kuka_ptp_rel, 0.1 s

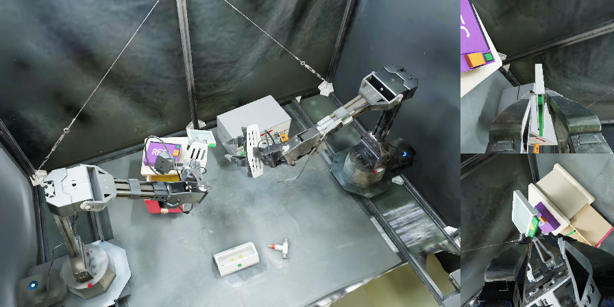R joints 2 2 23 -70 51 -143, 142 -15 211, 71 48 -52, -64 13 -76, 30. L joints 1 9 28 -92 -72 -15, 209 66 208, 94 -24 -23, 13 -38 92, 10. Camera -480 242 1075, 56 -24 -80, -39 -92 0

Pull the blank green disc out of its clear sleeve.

R: PTP_REL {A1 0.98, A2 2.07, A3 -0.37, A4 -3.80, A5 2.82, A6 4.13}
R: GRIP(30.8)
L: PTP_REL {A1 0.15, A2 -0.13, A3 -0.01, A4 -0.15, A5 0.25, A6 0.43}
L: GRIP(0.0)
